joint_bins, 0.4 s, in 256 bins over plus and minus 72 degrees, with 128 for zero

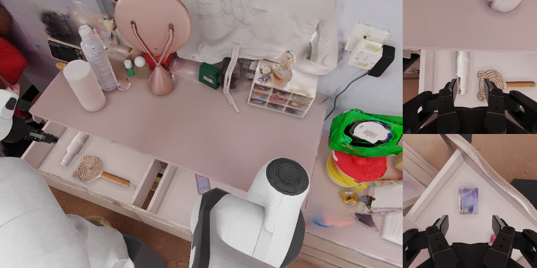R joints -42 -36 114 -158 82 147 94, 203 -37 190, 0 0 -100, -61 79 0, 64. L joints -32 -62 116 -149 78 145 -27, 251 610 190, 33 -16 -93, -5 -99 16, 40. Camera 10 44 951, 45 14 -88, 30 -95 0

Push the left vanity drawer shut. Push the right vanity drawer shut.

158 128 133 126 131 141 176 194 156 140 128 114 135 132 140 119
